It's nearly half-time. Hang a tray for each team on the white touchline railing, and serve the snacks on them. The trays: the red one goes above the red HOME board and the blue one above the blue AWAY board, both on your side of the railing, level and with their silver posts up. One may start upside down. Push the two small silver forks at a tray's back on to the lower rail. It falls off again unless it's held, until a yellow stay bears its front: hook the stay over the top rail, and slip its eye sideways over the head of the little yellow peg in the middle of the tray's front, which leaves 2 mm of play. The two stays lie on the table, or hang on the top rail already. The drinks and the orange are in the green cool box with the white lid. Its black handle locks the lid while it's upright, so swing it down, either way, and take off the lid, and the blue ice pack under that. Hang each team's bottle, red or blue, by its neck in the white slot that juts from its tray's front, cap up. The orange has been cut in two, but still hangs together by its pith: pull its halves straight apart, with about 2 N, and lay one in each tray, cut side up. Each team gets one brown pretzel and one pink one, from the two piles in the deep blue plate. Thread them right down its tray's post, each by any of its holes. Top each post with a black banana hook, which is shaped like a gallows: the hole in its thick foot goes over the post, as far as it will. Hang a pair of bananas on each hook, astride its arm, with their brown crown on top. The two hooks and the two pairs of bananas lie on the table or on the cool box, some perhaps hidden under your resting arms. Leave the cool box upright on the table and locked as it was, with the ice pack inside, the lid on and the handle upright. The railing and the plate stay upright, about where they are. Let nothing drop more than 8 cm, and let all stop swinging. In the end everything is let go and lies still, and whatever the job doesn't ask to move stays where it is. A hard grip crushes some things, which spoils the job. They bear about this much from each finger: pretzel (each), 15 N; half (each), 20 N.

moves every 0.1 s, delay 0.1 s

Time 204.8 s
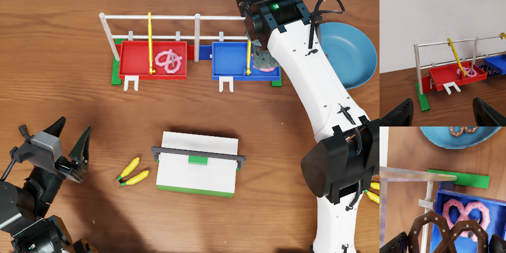C570 R546678366528588538510537408066 L446664314536504593593499464051

hold
R502502501500501501500
R504504501501501502500
R504505501
R504505499
R503505500
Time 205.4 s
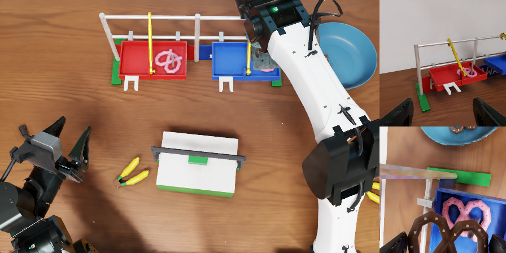C570 R545679366527588539510538408066 L446664314536504593593500464051

R504506500
R503507500
R504507500
R504508500
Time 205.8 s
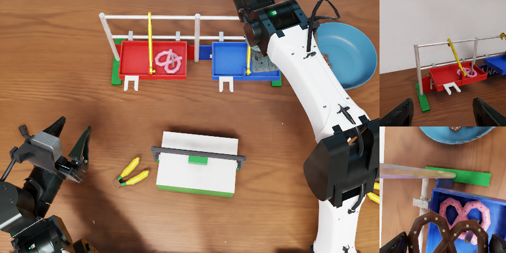C570 R545682366526588539510538408066 L446664314536504593593500464051

R504509500
R504509500
R504508500
R504507500
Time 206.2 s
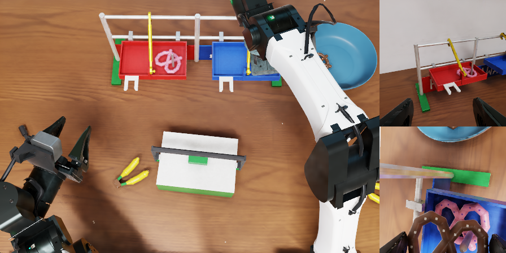C570 R545685366526588539510538408066 L446664314536504593593500464051

R504507501
R503505501
R504503500
R504501500
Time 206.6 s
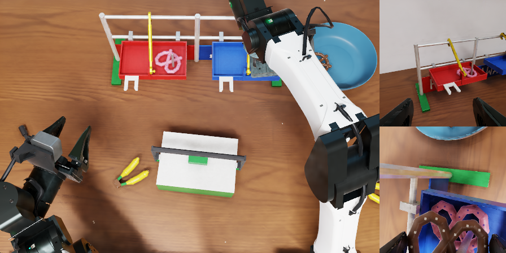C570 R545688366526588539509538408066 L446664314536504593593500464051

R504500500
R503499501
R503499501
R503499501
R503499501
R503499501
R503499501
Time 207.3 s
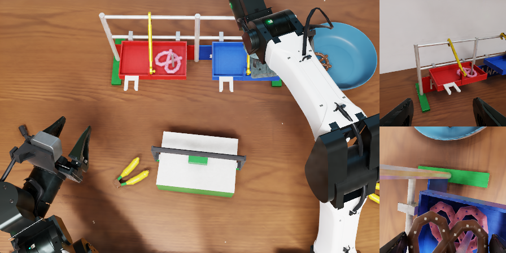C570 R546688366527588539509538408066 L446664314536504593593500464051

hold
hold
hold
hold
R500499500501500500514
